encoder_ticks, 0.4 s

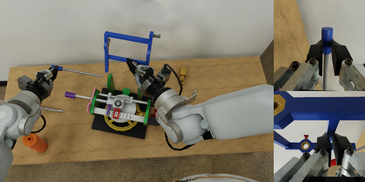R joints 39 62 -103 108 -144 29 -50, 570 44 468, 83 51 -21, -30 9 -95, 10. L joints 44 -41 -12 -96 -140 0 -27, 609 307 374, 83 -24 -51, 49 -13 86, 16. Camera 129 45 1214, 41 -3 -91, -6 -100 0
2489,2754,875,3273,414,2378,1483,10,2545,1587,1909,954,459,2043,1738,16

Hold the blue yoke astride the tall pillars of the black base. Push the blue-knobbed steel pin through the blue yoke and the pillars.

2474,2770,863,3250,401,2381,1475,0,2545,1587,1909,955,459,2043,1739,0
